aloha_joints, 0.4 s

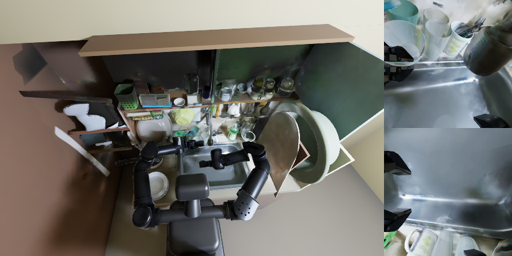R joints -100 -44 121 -129 -63 72 -18, 436 -215 192, 54 -10 -83, 84 7 54, 62. L joints 89 167 68 -78 51 29 -14, 581 -81 217, 42 -48 -77, -87 3 -49, 8. Camera -126 0 1343, 63 -3 -78, -7 -100 -1
[1.547, 2.915, 1.181, -1.356, 0.884, 0.503, -0.240, 0.07, -1.752, -0.763, 2.115, -2.247, -1.091, 1.262, -0.311, 0.58]

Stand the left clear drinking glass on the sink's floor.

[1.530, 2.805, 1.166, -1.545, 0.899, 0.523, -0.180, 0.00, -1.752, -0.763, 2.115, -2.247, -1.091, 1.262, -0.311, 0.59]
